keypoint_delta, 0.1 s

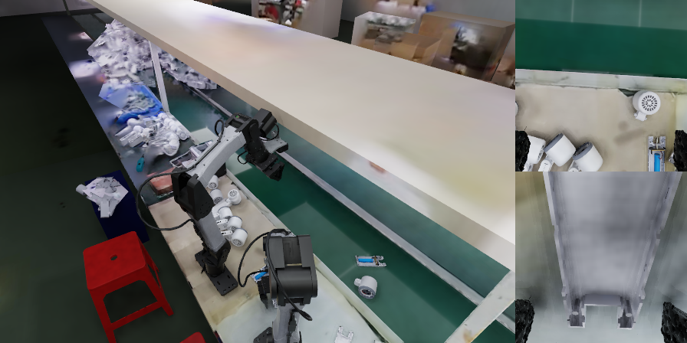R 69 915 480, 3 97 -23, 99 1 17, 82. L 42 622 799, 36 90 26, 61 -2 -79, 94. Camera 931, 0 61 79, 100 0 0

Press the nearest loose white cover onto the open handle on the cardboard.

R501499503541501513461500498 L500500500
